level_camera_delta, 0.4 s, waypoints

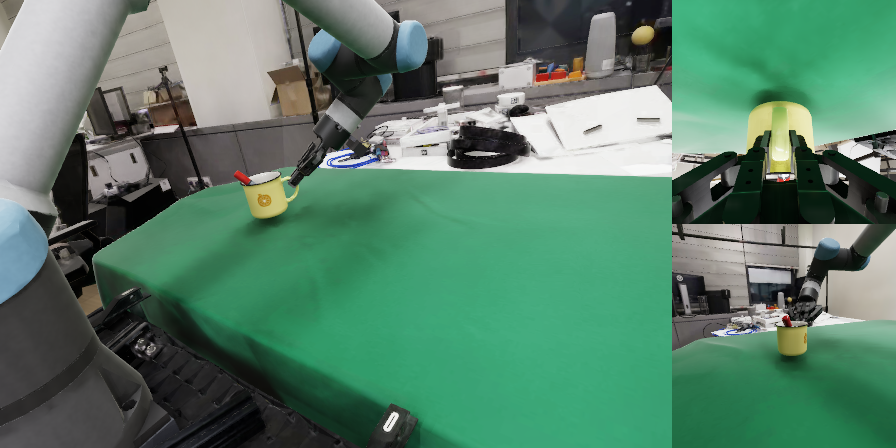R -133 223 826, -75 65 -11, 15 0 -99, 15. Camera 314, -7 39 92, 99 17 0

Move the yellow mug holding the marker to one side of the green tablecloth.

R500504500500500500485
